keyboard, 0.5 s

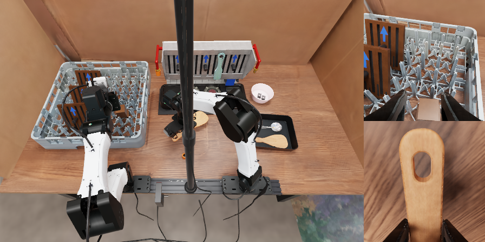R 7 828 448, 1 100 0, -66 0 75, 26. L -304 619 499, -19 42 89, 98 0 21, 30. Camera 880, 0 86 52, 100 1 0

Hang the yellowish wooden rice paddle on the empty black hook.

R> d1 r13 w9 i7 e14 j8 x26 L> x1
